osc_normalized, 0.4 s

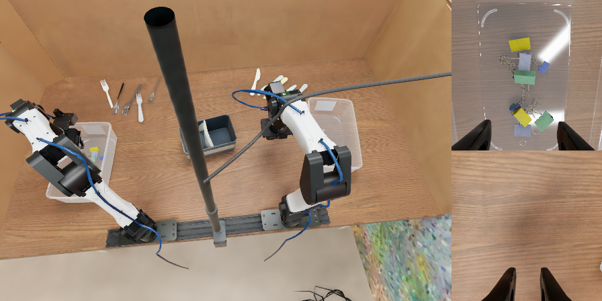R 270 -223 156, 13 -3 -99, 0 -100 3, 19. L 306 493 156, 18 -2 -98, -7 -100 0, 49. Camera -188 -23 965, 46 -2 -89, -9 -100 -2

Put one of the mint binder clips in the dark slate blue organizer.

[-0.005, -0.035, 0.003, -0.004, -0.008, -0.004, 0.58, 0.000, 0.000, 0.000, 0.003, 0.000, -0.006, -0.05]
